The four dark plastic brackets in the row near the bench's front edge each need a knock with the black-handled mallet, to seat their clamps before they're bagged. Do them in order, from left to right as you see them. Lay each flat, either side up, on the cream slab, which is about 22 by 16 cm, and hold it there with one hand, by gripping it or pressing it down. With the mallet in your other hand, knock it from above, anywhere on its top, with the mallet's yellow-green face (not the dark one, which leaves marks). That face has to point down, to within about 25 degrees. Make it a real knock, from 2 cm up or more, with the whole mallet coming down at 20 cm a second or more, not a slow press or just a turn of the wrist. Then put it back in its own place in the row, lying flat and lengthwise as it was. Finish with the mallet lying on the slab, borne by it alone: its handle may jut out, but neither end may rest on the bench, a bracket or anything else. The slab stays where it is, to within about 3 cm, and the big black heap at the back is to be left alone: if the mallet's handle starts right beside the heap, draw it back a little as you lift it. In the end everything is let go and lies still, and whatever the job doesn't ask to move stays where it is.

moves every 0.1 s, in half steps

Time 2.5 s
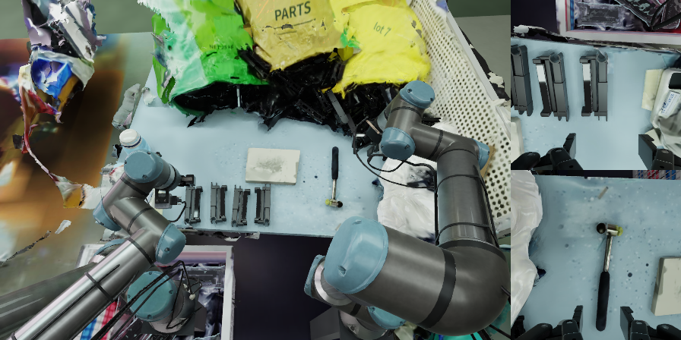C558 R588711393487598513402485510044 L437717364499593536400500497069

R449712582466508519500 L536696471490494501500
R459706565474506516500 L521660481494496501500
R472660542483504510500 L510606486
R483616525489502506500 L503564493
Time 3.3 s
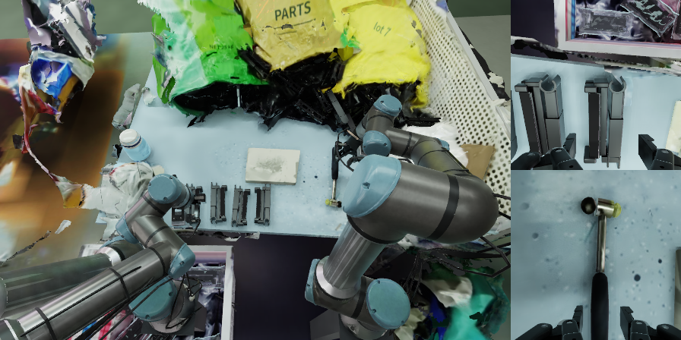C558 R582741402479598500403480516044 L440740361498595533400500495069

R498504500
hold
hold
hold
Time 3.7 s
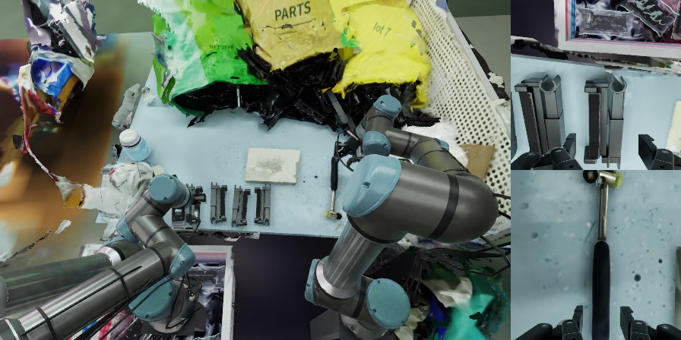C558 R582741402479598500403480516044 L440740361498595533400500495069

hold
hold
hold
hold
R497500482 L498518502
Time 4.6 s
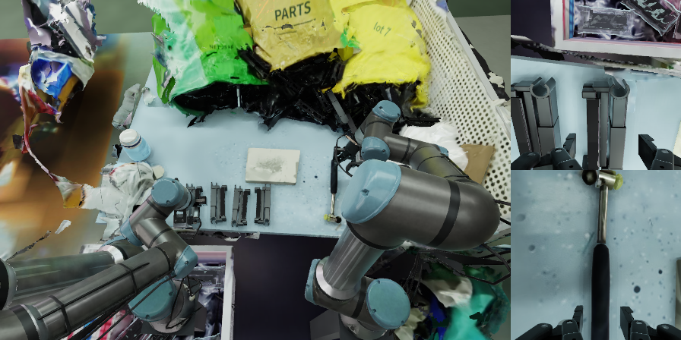C558 R580743397479598500403479516044 L440748362498594533400500495069

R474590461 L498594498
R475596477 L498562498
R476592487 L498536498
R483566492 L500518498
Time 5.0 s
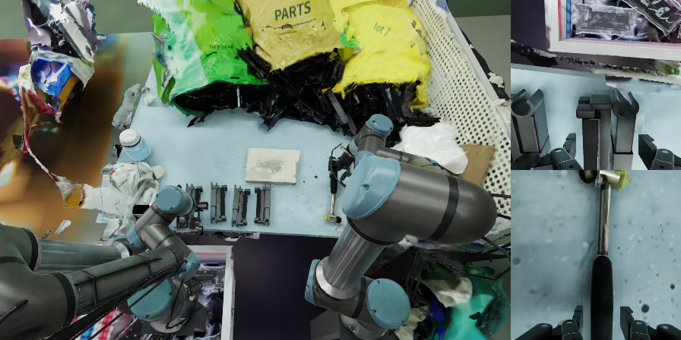C558 R577752393479598500403479516044 L440757362498594533400500495069

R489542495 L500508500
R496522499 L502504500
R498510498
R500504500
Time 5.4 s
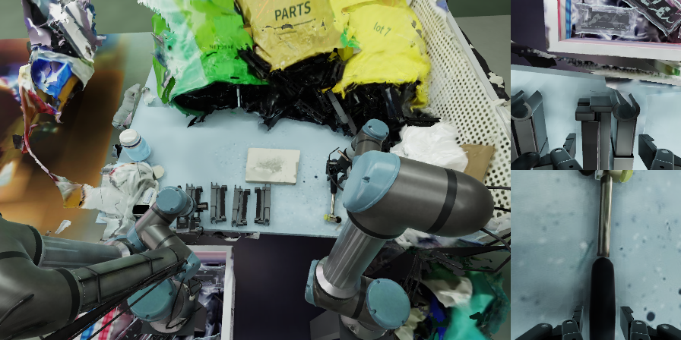C558 R576758393479598500403479516044 L440758362498594533400500495069

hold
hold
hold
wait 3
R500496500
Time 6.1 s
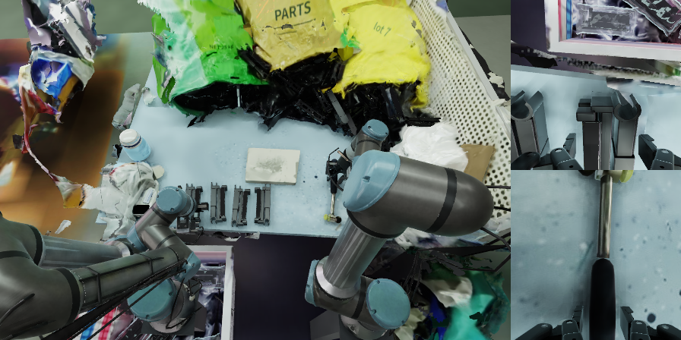C558 R576758393479598500404479516044 L440758362498595533400500495069

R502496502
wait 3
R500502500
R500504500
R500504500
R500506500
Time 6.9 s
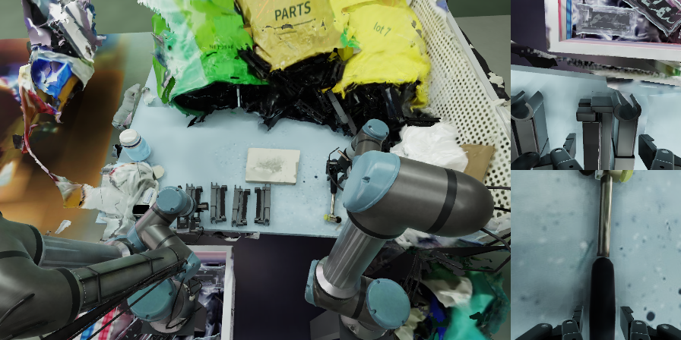C558 R576757393479598500403479516044 L440758362498595533400500495069

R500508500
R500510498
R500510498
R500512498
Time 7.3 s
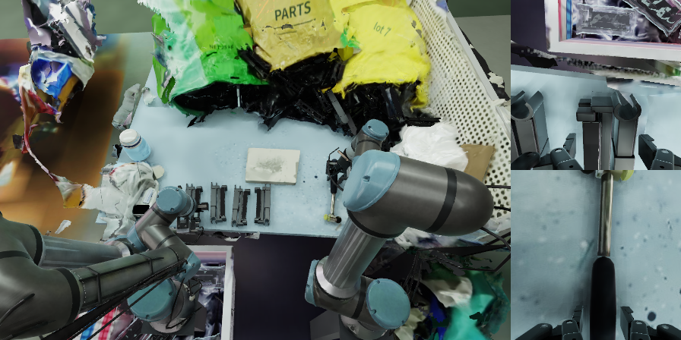C558 R576758393479598501403480516044 L440758362498595533400500495069

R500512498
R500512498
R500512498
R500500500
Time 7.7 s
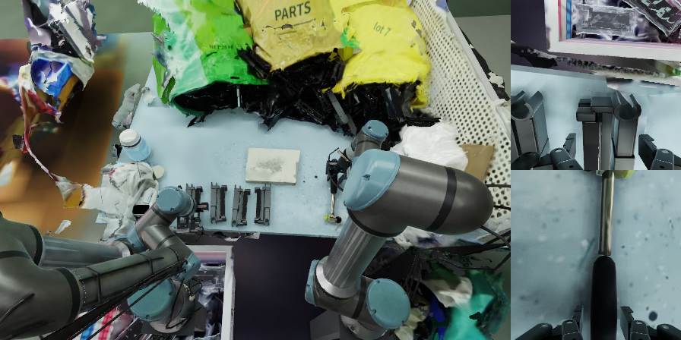C558 R576759393479598501403480516044 L440758362498595533400500495069

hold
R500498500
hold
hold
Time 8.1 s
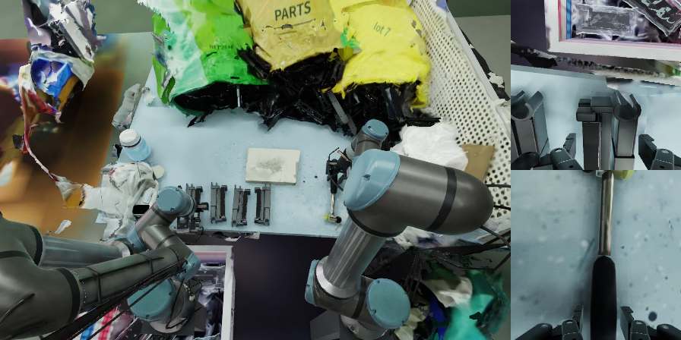C558 R576758393479598500403479516044 L440758362498595533400500495069

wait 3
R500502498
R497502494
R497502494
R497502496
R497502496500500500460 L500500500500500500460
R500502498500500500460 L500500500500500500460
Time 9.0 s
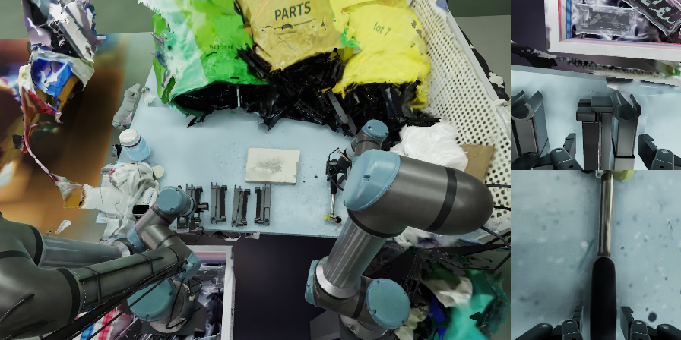C558 R576758393479598500403479516044 L440758362498595533400500495069

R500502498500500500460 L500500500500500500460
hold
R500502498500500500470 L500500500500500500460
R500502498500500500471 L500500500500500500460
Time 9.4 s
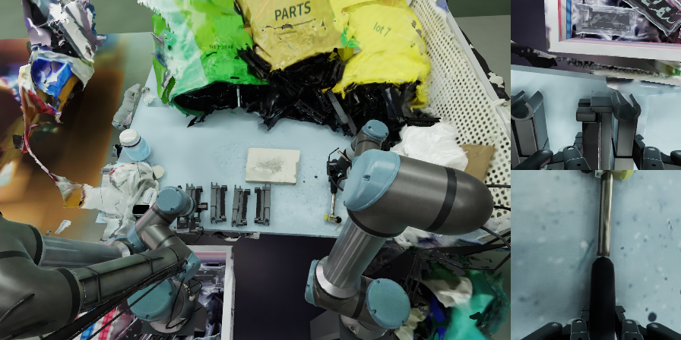C558 R576758393479598500404479516029 L440758362498595533400500495052

R500500498500500500471 L500500500500500500460
R500500498500500500471 L500500500500500500460
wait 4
R500480498 L500474500
R500458498 L500446500
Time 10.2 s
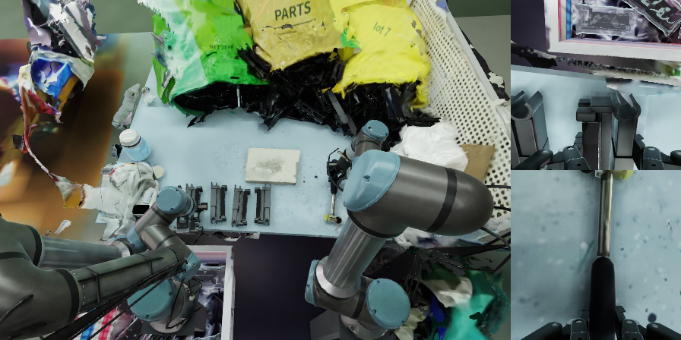C558 R576758393479598500404479516029 L440757362498595532400500495052

R498398498500504498490 L505424503500502500490
R498346500501506496490 L509410505500506500490
R487314494497530480490 L544428528500532500490
R474298486495552466490 L580450549498560498490
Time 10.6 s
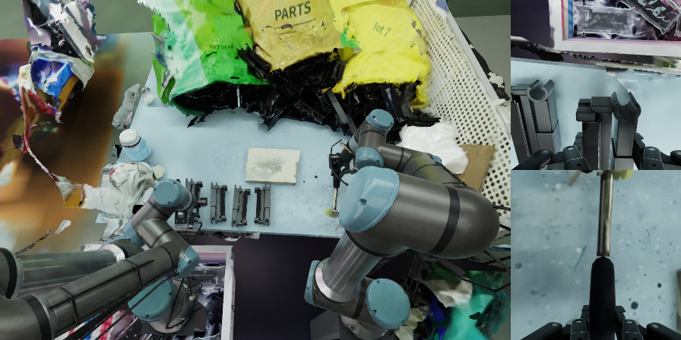C558 R576743392482598500404482521029 L442748363499595533400499500052

R456342474484582446490 L633472580498596498490
R444390466474608431490 L673486604496626501490
R436434461461622427490 L697494619496642501490
R433464459453630426490 L706500626498650500490
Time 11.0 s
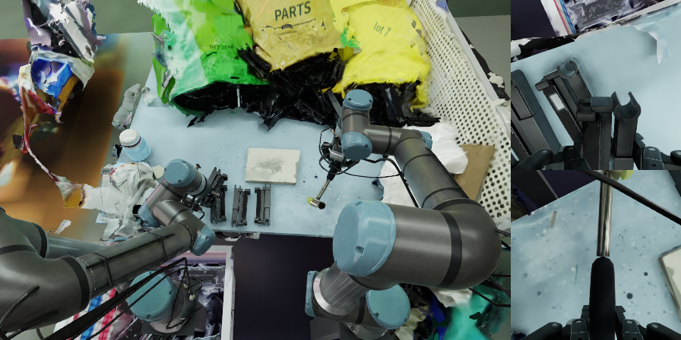C558 R570728388504600492417508556029 L460745374513595527410500545052

R429480458441634430490 L708502627498654500490
R425488454432638433490 L708504627498654500490
R420490453421640443490 L706504626498652502490
R418492451412642450490 L704506624498650502490
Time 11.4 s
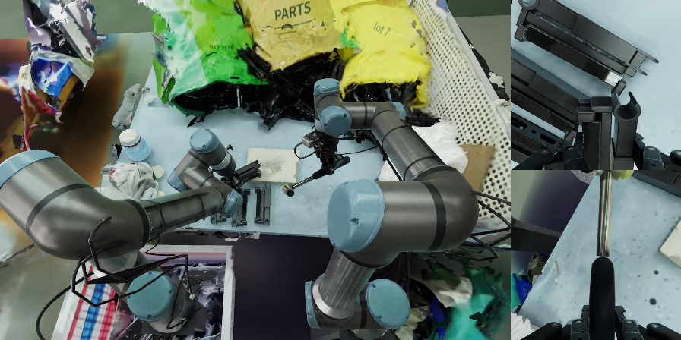C558 R563727384516593467454537581029 L482745387525596515448500585052

R416492452406642465490 L668520601500624502490
R416490453406640477490 L635534579500600500490
R417490457406636493490 L588544550500566500490
R418488461408636505490 L555550528500540500490
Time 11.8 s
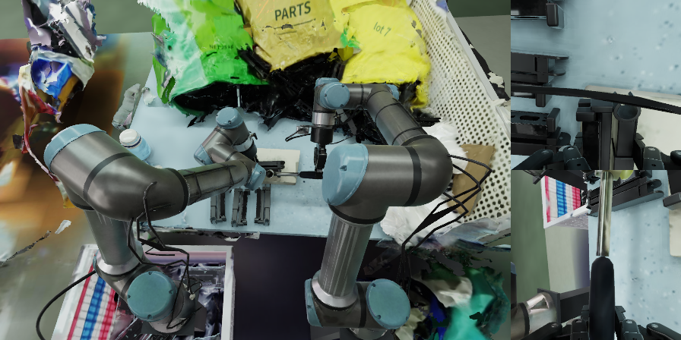C558 R552726377490568427513573567029 L502748400528596501498500600052

R427490470421618513490 L528540514500520500490
R436490479434602518490 L515528506500510500490
R456494488454570515490 L508516503
R473496494471544510490 L506508501
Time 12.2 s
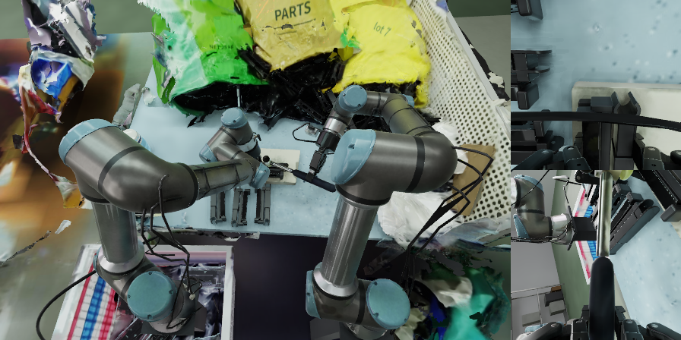C558 R544725374453545424531589533029 L504752401528596499504500600052

R486498498485524506490 L504504501
R494500501492512503490 L504504499
R496500501496506501490
hold
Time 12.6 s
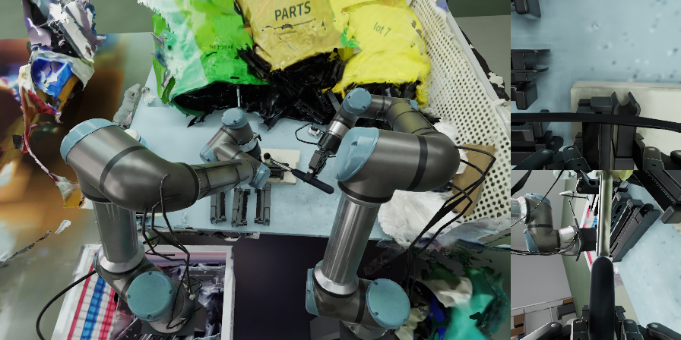C558 R543725373447540425531591527029 L504752401528596499505500600052

hold
hold
R511500492
R524498482
R533496477
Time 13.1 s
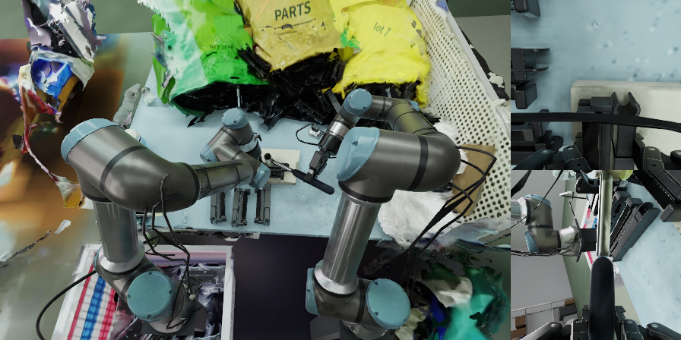C558 R543725373446540425532591526029 L505752401528596499505500600052

R538492472
R531494479
R522496485
R513498492
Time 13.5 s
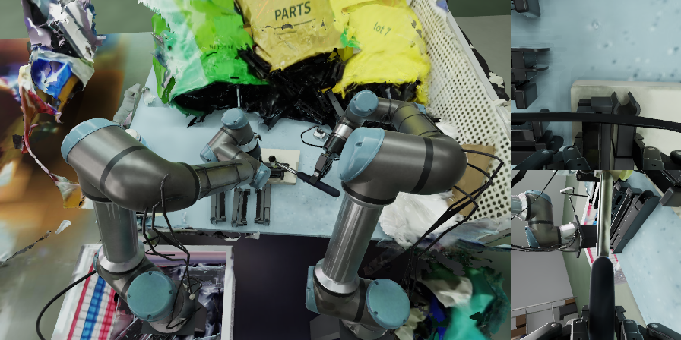C558 R547724370446539425532591526029 L505752401528596499505500600052

R508498497
hold
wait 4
L498502500
R539614533
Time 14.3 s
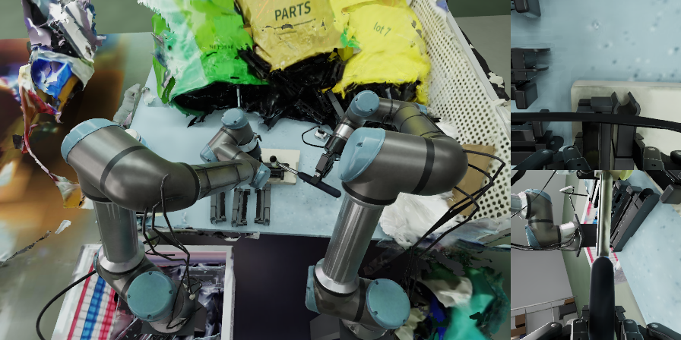C558 R549724370447540425532591526029 L505752401528596499505500600052

R576728566
R528588526
R468412472
R454372458
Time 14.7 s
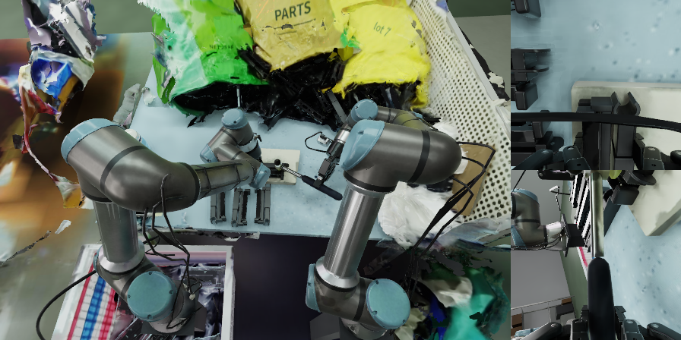C558 R552735373447540426532591526029 L504752401528596499505500600052

R458390464
R474440475
R488480490
R495496495
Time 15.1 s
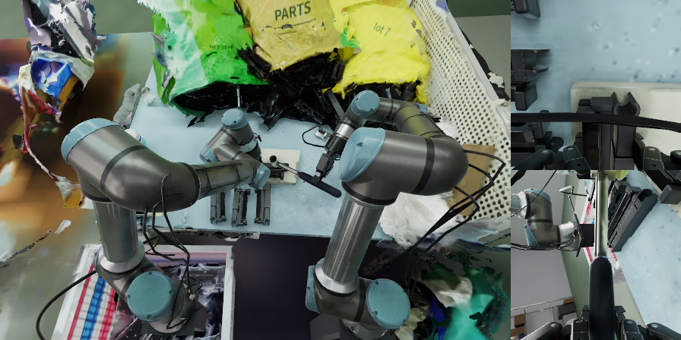C558 R549724370447540426532591526029 L504753401528596499505500600052

R496500499
R498500498
hold
L498476498500496500490
L493452495500494500490
L456448474500466500490
L422448453500440500490
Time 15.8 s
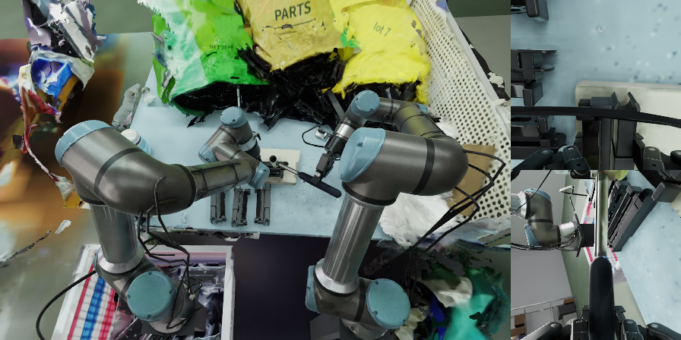C558 R549724370447540425532591526029 L503749400528596500500500600052

L369464422500404500490
L330478397500374500490
L307486384500358498490
L296494376502350498490
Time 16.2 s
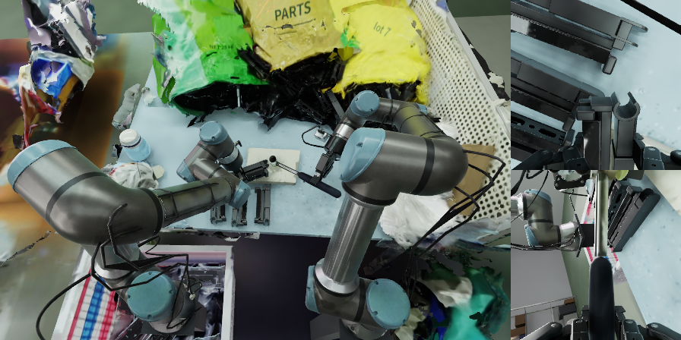C558 R548724370447540425532591526029 L485746389524596512455500589052

L292496375502348498490
L292498375502346498490
L294500374502348500490
L296502376502348500490
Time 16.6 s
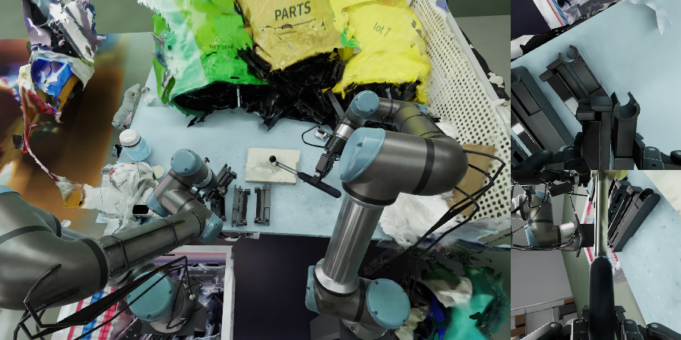C558 R548724370447540425532591526029 L463745376514596524414500552052

L330502397502376500490
L365504419502400500490
L411526446502436500490
L447548467502462500490
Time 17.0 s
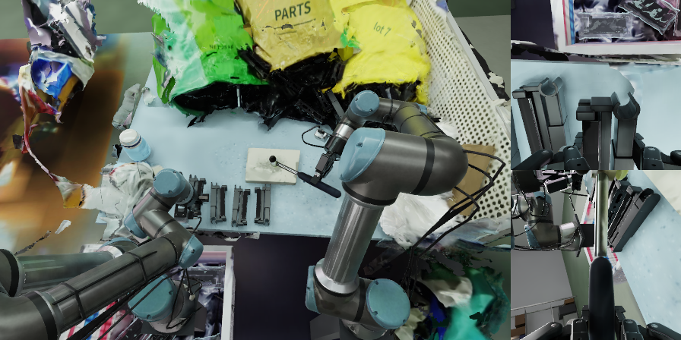C558 R548724370447540425532591526029 L442746363500596528400500501052

L473572484502480500490
L489588492502490500490
L495572497
L498550498
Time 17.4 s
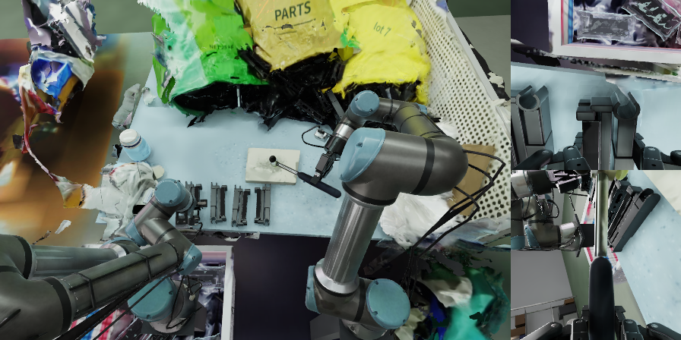C558 R548724370447540425532591526029 L440754362498596529400500495052

L498528498
L500514498
L500506500500500500518
L500502500500500500518
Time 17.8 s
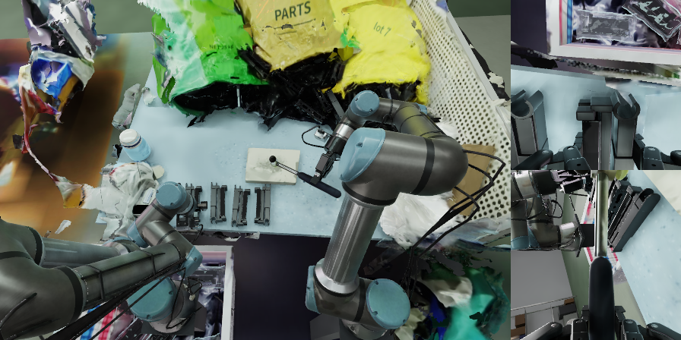C558 R548724370447540425532591526029 L440758362498596529400500495052

L502502500500500500518
L502500500500500500518
L502500500500500500517
hold
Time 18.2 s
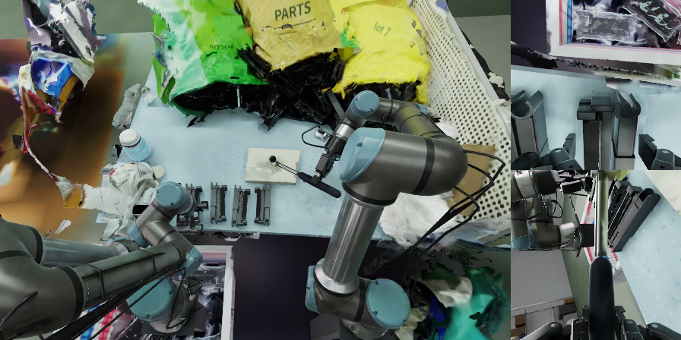C558 R548724370447540425532591526029 L440758362498596529400500495070

hold
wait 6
L500474500
L500446500
L506404501
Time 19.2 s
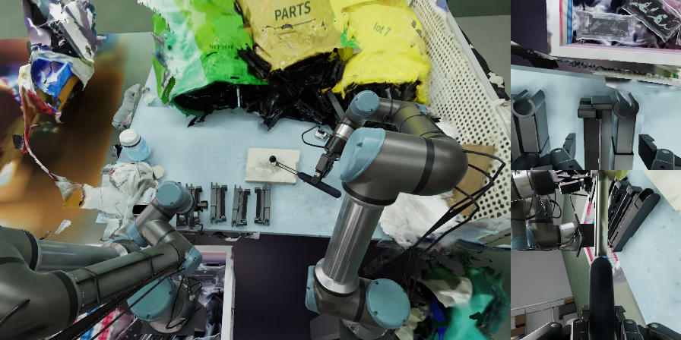C558 R548724370447540425532591526029 L440755362498596528400500495070

L512370502
L561388501504500499500
L605416501
L642450502508502499500
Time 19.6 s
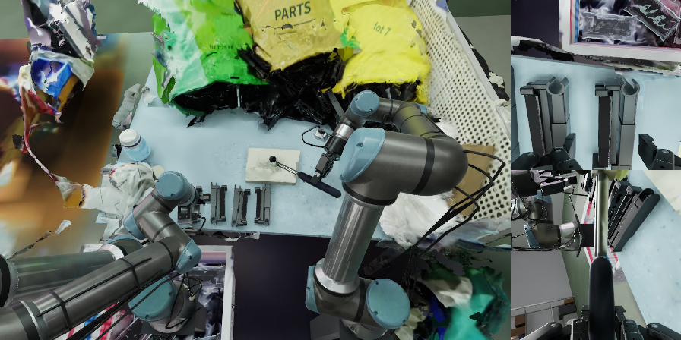C558 R548724370447540425532591526029 L446743362498596529400500495070

L664474501508502499500
L632488501508502499500
L593494499
L555498500
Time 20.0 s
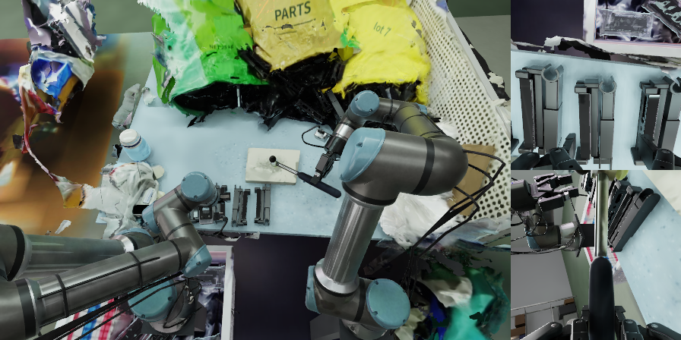C558 R548724370447540425532591526029 L462740362499595532400500495070

L528498500
L514500500
L506500501
L504500501
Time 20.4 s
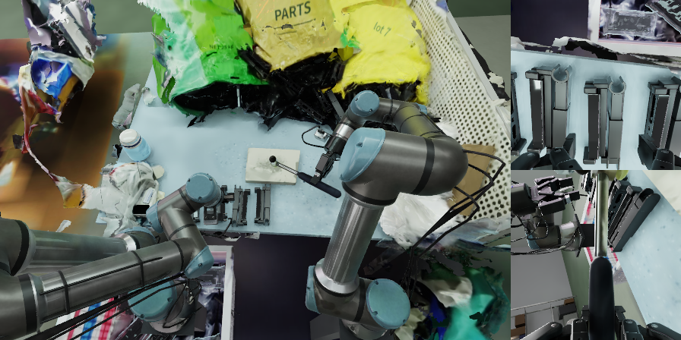C558 R548724370447540425532591526029 L464740362499594533400500496070

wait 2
L499518504
L497536508
L495576507
L495612505
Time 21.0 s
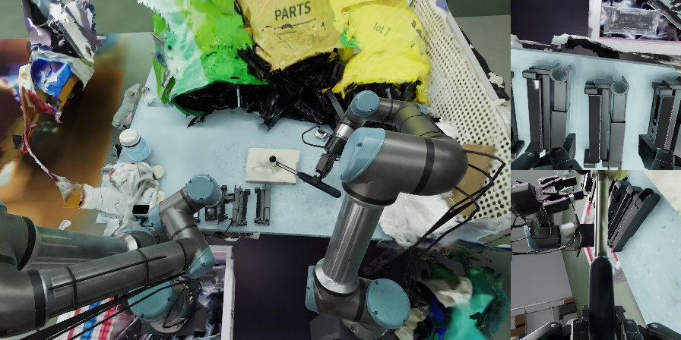C558 R548724370447540425532591526029 L464744363499594533400501496070

L494610503
L496596501
L496566499
L495540497
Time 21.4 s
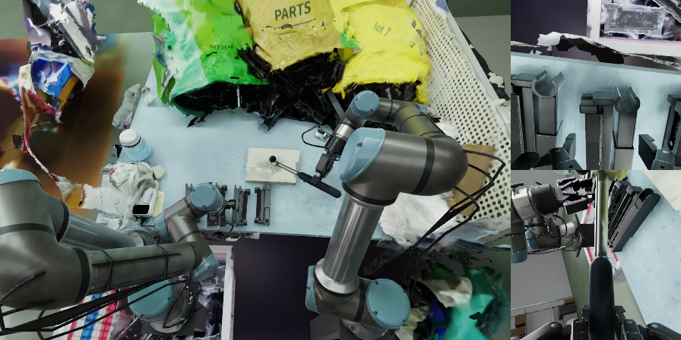C558 R548724370447540425532591526029 L464756363499594533400500496070

L495522497498500500460
L496510499498500500460
L498506498498500500460
hold
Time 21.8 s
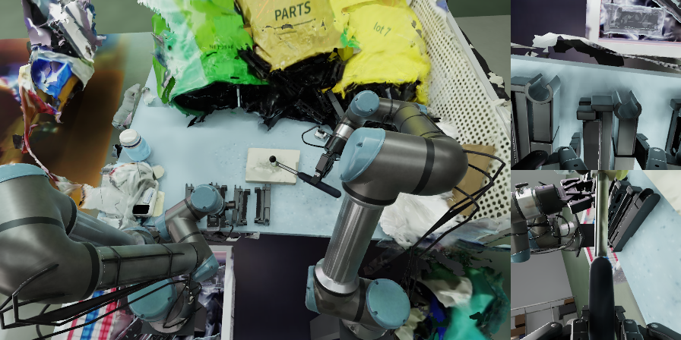C558 R548724370447540425532591526029 L464758363499595533400500496056

L498502498500500500460
L500500498500500500460
L498500498500500500460
L498500498500500500460
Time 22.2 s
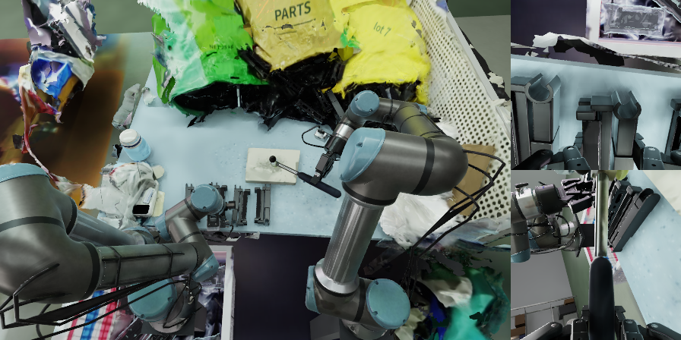C558 R548724370447540425532591526029 L464758363499595533400500496052

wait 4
L500474500
L500446500
L505424503500504500490
L507410507500508500490
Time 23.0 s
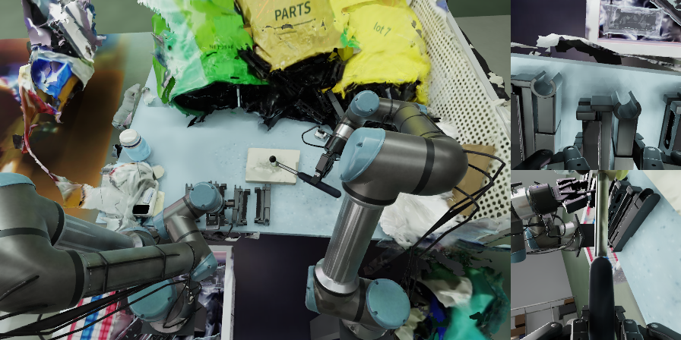C558 R548724370447540425532591526029 L463754363499595533400500496052

L532428528500536500490
L556450551498562500490
L589470582498600500490
L616486606496630501490
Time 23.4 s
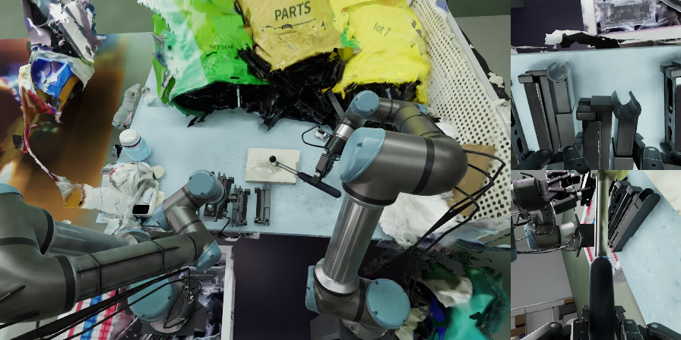C558 R548724370447540425532591526029 L468746367504595532401500513052

L631494622496648501490
L638498630498656500490
L643500635498662500490
L645500639500668500490
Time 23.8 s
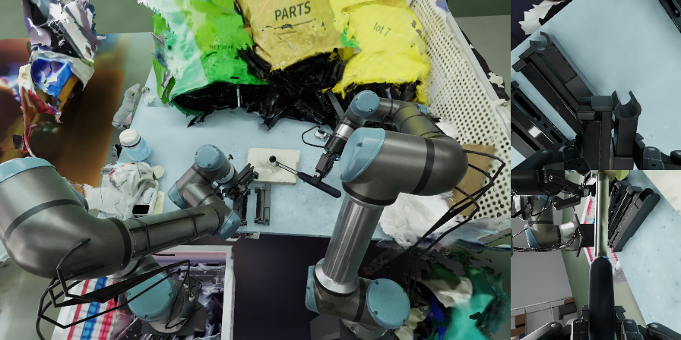C558 R548724370447540425532591526029 L482745379519596523423500563052

L645504639500668502490
L643506637500668502490
L615524613500638500490
L590542588500606500490
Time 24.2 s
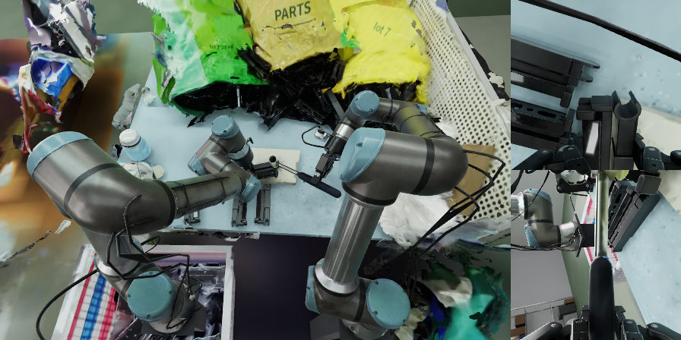C558 R548724370447540425532591526029 L499746395527596506481500598052

L559546558500570500490
L533546534500540500490
L519534517500520500490
L509522509500508500490
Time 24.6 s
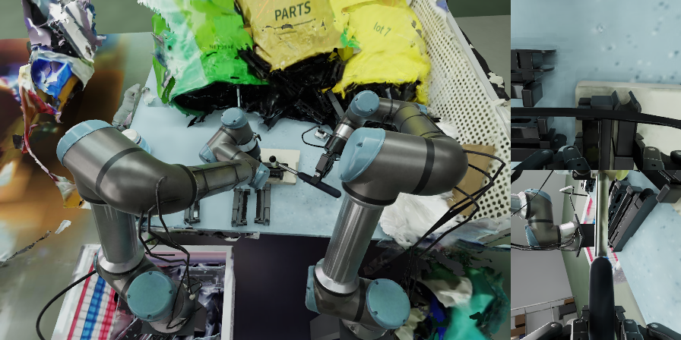C558 R548724370447540425532591526029 L504751401528596499503500600052

L505512505
L503506504
L502504502
L502502502
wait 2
L502504502
L502504502
R541622534 L500504502
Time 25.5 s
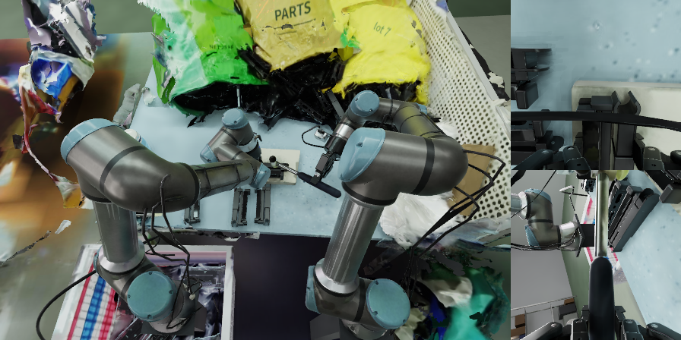C558 R548724370447540425532591526029 L505752401528596499504500600052

R581742571
R535600529
R472420476
R456370458500500500470
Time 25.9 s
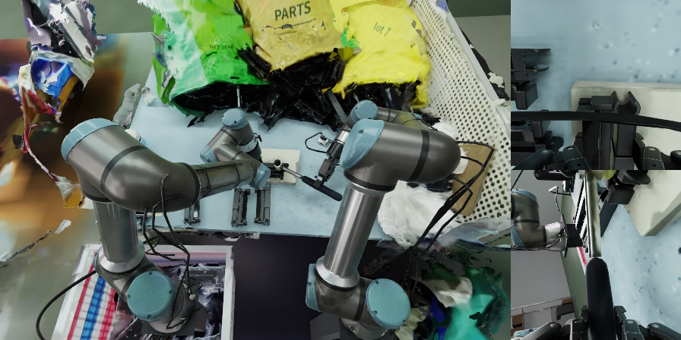C558 R553736374446540425532591526030 L504752401528596499504500600052

R456378460500500500470
R472428474500500500471
R486470488500500500471
R493488495500500500471
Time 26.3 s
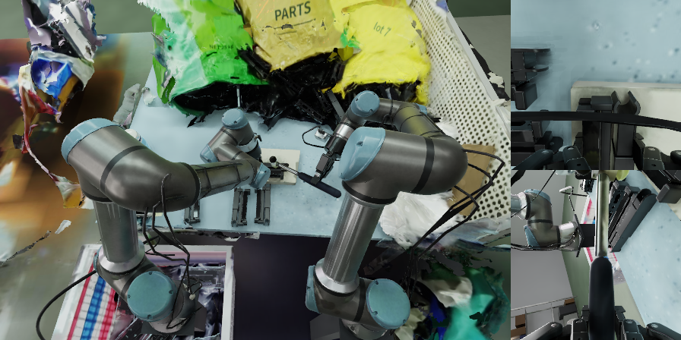C558 R549724370446540425532591526029 L504753401528596499504500600052

R495494497
R498496498
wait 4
L497476496500498500490
L495454495500494500490
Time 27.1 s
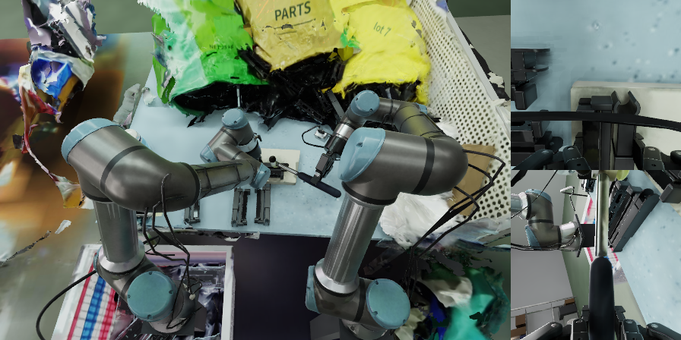C558 R548724370446540425531591526029 L504752401528596499504500600052

L472448472500466500490
L448448451500438498490
L416464419500400500490
L388478395500370498490
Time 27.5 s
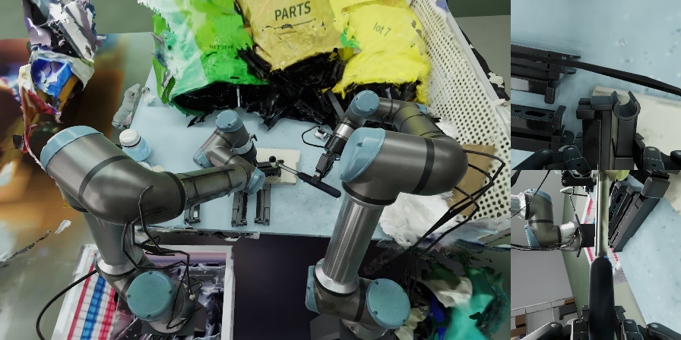C558 R548724370446540425531591526029 L499746396527596505481500598052

L374488381500352498490
L365494374502344498490
L362496372502342498490
L360498373502340500490
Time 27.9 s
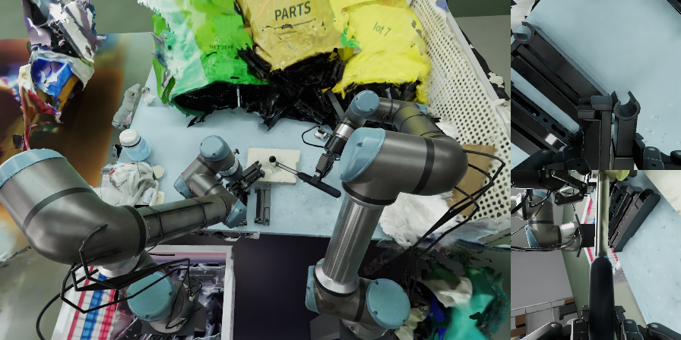C558 R548724370446540425531591526029 L484745382519596520428500570052

L360498373502342500490
L358500373502342500490
L384504398502372500490
L410506420502400500490
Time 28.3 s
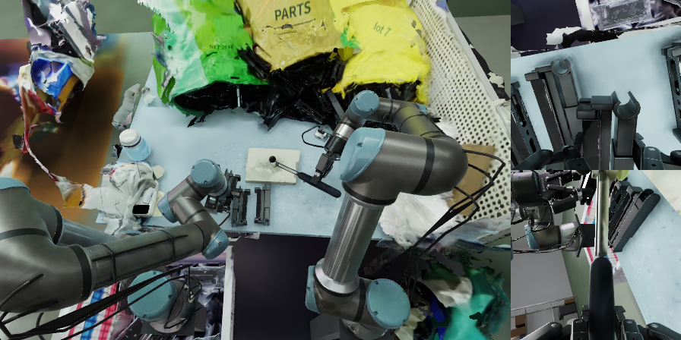C558 R548724370446540425531591526029 L470745368505596527402500519052

L438536448504432499490
L463564471502460500490
L482578484502480500490
L491582493502490500490
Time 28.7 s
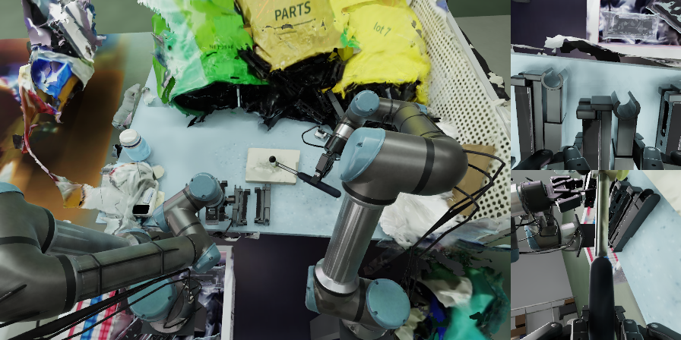C558 R548724370446540425531591526029 L464750364499596528400500498052

L495562495
L497542496
L498524498
L498512498
